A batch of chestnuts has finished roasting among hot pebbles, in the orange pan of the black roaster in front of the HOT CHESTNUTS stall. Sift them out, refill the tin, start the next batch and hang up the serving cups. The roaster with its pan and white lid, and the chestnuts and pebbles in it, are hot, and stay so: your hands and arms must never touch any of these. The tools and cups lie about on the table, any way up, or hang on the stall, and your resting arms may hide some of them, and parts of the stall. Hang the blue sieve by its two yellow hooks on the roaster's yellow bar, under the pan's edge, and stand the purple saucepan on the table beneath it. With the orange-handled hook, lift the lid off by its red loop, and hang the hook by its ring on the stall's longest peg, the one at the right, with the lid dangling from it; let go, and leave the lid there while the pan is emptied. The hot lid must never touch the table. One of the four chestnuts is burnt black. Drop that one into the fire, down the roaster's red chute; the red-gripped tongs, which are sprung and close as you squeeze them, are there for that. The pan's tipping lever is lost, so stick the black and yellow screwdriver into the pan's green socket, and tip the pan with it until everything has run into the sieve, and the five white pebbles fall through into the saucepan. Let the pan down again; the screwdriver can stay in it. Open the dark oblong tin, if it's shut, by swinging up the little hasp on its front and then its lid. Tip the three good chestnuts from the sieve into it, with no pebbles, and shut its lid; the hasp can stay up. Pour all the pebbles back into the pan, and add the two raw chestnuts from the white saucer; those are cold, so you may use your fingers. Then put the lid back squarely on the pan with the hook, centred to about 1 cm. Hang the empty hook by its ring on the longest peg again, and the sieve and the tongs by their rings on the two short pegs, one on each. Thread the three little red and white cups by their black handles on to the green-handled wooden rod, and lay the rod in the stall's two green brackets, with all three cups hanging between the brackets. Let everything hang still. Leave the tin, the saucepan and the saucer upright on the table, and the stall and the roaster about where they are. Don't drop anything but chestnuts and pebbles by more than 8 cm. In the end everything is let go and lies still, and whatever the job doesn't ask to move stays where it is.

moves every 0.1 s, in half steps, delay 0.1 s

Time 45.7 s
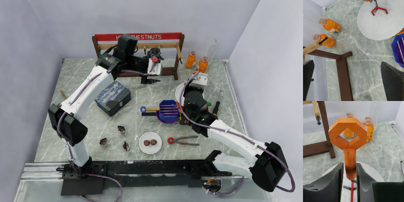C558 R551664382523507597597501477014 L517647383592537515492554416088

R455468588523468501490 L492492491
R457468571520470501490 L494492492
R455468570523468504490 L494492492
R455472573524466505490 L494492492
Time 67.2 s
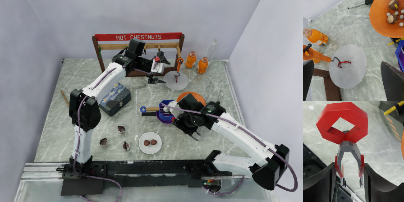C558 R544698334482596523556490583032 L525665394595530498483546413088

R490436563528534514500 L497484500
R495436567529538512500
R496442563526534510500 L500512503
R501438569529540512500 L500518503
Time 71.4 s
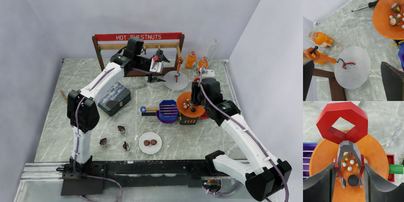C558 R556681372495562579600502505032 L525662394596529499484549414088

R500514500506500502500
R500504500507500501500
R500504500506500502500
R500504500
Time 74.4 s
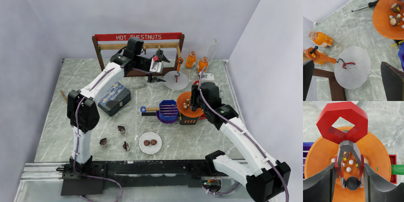C558 R556682372494559581600503505032 L525662394596529499484549414088

R500462497
R501482496494500498490
R501494496494500498490
R501494498
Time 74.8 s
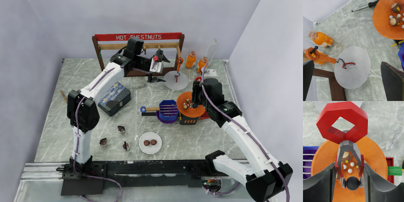C558 R556677372494558581600504505032 L525662394596529499484549414088

R500490500
R500488500
R499488502
R500492500
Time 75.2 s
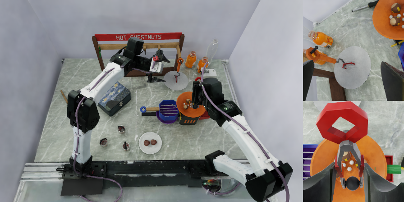C558 R556677372494559580600503505032 L525662394596529499484549414088

hold
hold
hold
hold
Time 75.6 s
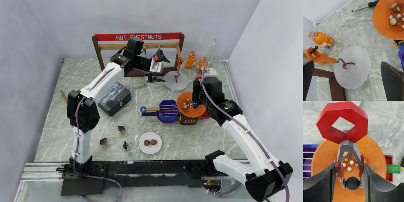C558 R556676372494559580600503505032 L525662394596529499484549414088

hold
R505494504503502505490
R510488506505506510490
R520478507511512518490
R526468510515516526490
R535464509521518534490
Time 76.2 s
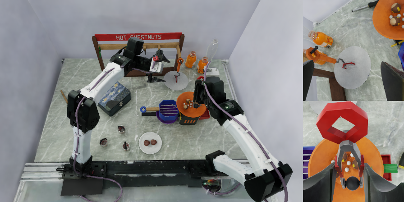C558 R559676373497559581600506500032 L525662394596529499484549414088

R539464510525520538490
R536478510524518537490
R529498509519514533490
R535512515516514533490
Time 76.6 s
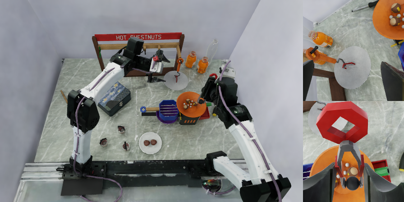C558 R568669374500550587597522487032 L525662394596529499484549414088

R544516520518516534490
R560512523521520534490
R564506524524520534490
R547498522523514528490
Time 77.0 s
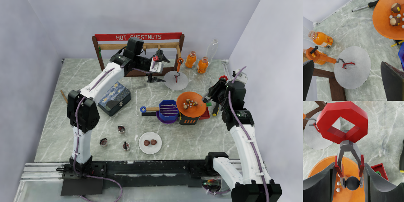C558 R581672377508545589588538473032 L525662394596529499484549414088

R549498516520512526490
R553500512517512526490
R543504508514508520490
R547516501509510521490
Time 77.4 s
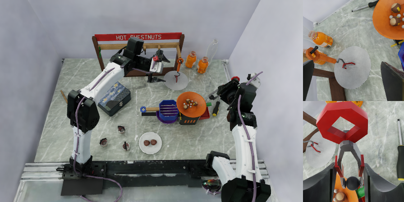C558 R593671378516540590579550464032 L525662394596529499484549414088

R541526496506508521490
R547540483499510526490
R553554469495512527490
R539556468493508526490
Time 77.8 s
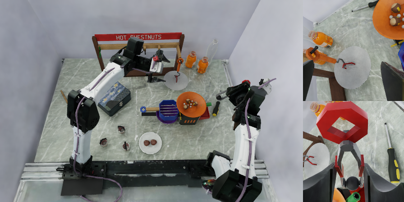C558 R602673376521540589571557458032 L525662394596529499484549414088

R519572460488506529490
R504584456485506535490
R495586454484504534490
R488588455488506535490
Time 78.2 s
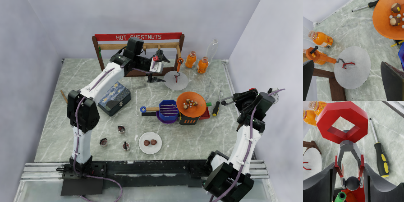C558 R610680370524547585559563449032 L525662394596529499484549414088

R478584462493508536490
R471576475502510534490
R472566486508512533490
R475550502516516530490
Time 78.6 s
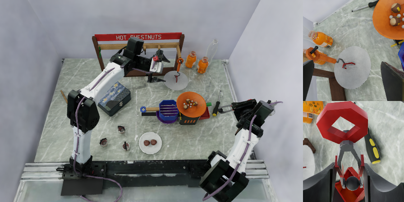C558 R610692365522555581544568442032 L525662394596529499484549414088

R480534514525518527490
R473522522524514518490
R465514525522510511490
R462508522517506504490
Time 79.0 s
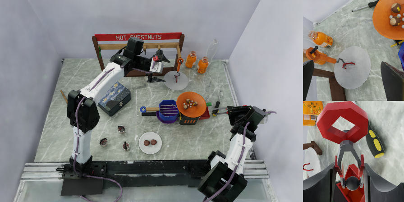C558 R606699365521553582529577443032 L525662394596529499484549414088

R467506516513506501490
R475508510508506499490
R486510507506504500490
R489514504
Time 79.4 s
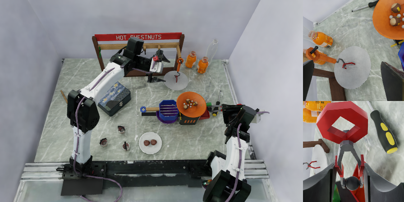C558 R601699368521549584527580447032 L525662394596529499484549414088

R487516502
R482516503
R479516503
R482516503
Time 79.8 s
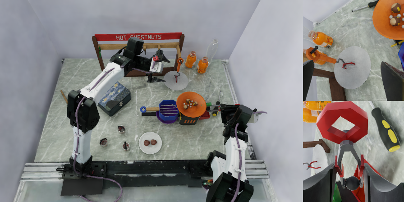C558 R599700368522549584526580446032 L525662394596529499484549414088

R486514501
R492512501
R496510499
R497510497
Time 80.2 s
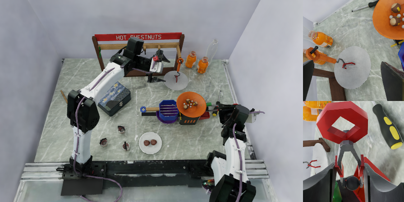C558 R597700369523549584526580446032 L525662394596529499484549414088

R496510499
R494510498
R496510499
R497504500
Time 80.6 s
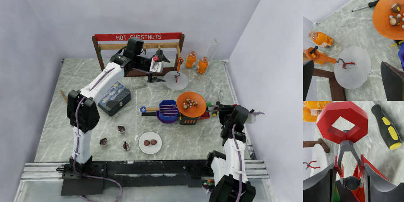C558 R597701369523549584526580447032 L525662394596529499484549414088

hold
hold
hold
hold
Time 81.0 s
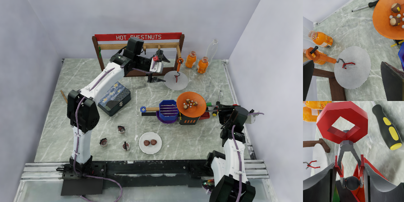C558 R597701369523547585527581448032 L525662394596529499484549414088

R498504499
R498504499
R497502500499500502514
R497502500499500502505
hold
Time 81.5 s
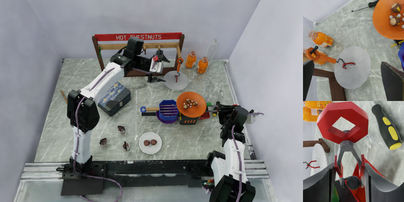C558 R597701369523548585527581447037 L525662394596529499484549414088

R500500500500500500494
hold
hold
hold
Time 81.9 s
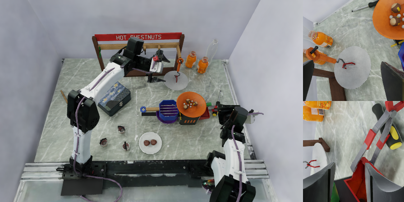C558 R597701369522548585527581448036 L525662394596529499484549414088

hold
hold
hold
hold
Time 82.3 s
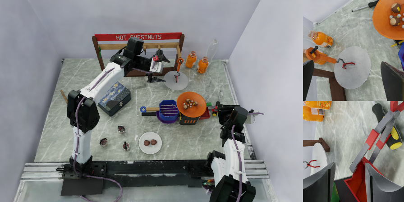C558 R597701369522548585527581448036 L525662394596529499484549414088

hold
hold
hold
hold
